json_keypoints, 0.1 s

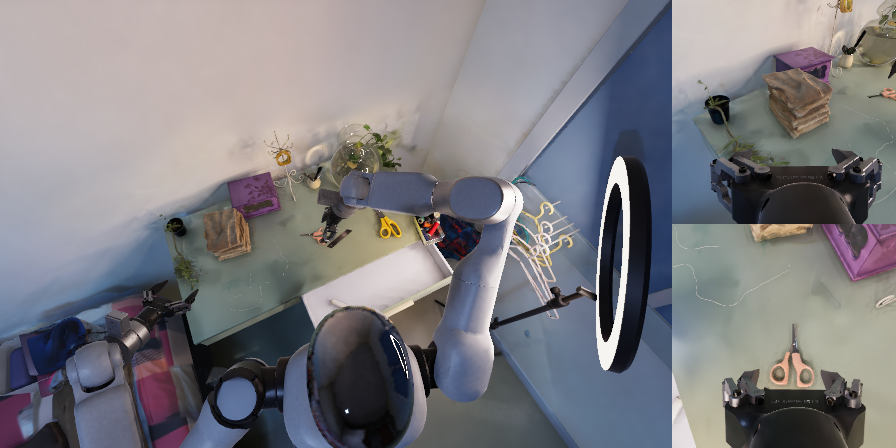R 473 42 154, 5 38 -92, 99 -13 0, 79. L 302 469 232, 77 -30 -56, -36 -93 1, 102. Camera -16 23 1170, 45 -3 -89, -9 -100 -1
{"right": {"points": [467.5, -4.1, 264.3, 424.1, 48.0, 153.6, 522.1, 35.5, 153.4]}, "left": {"points": [209.8, 504.9, 299.7, 280.8, 411.9, 233.2, 324.1, 525.7, 231.8]}}

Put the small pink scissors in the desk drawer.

{"right": {"points": [473.7, -7.8, 262.9, 429.6, 43.2, 151.9, 528.4, 31.2, 151.7]}}
